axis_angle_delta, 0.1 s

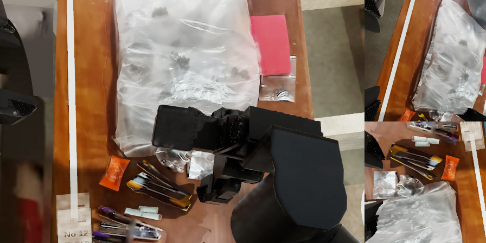R 377 -38 28, 6 29 -95, 100 -3 5, 56. L 463 227 92, 22 -47 -85, -91 -42 0, 82. Camera 187 -21 917, 27 3 -96, 11 -99 0

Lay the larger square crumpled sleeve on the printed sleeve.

right position: -0.3 0.0 -1.0; rotation: -0.33 0.76 -0.56 0.2; gripper: 5.6
